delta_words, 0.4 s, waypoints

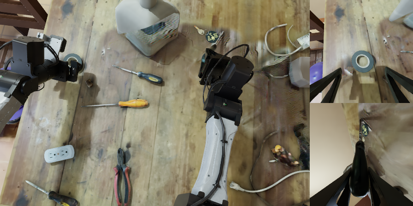R 196 619 292, -8 50 86, -15 85 -51, 35. L -286 673 284, 14 81 57, 97 0 -23, 97. Camera 744, 4 98 21, 100 -4 0

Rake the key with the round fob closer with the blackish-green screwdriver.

R left 16 up 33 away 7 tipaway 3 cw 5 tipleft 16 close 35 L right 0 tipaway 0 open 1
